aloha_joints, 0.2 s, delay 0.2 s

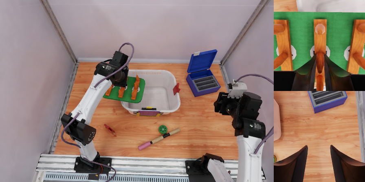R joints -14 53 63 -46 -9 -7, 267 -345 261, 81 -3 -58, -4 -100 0, 44. L joints -24 104 114 -70 -5 -13, 378 148 247, 49 -13 -86, -17 -98 4, 13. Camera -89 48 970, 51 3 -86, 3 -100 -1
[-0.419, 1.813, 1.985, -1.213, -0.085, -0.228, 0.16, -0.243, 0.921, 1.101, -0.801, -0.166, -0.115, 0.52]

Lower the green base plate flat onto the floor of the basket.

[-0.579, 1.922, 2.134, -1.252, -0.270, -0.462, 0.00, -0.243, 0.921, 1.101, -0.801, -0.166, -0.114, 0.52]
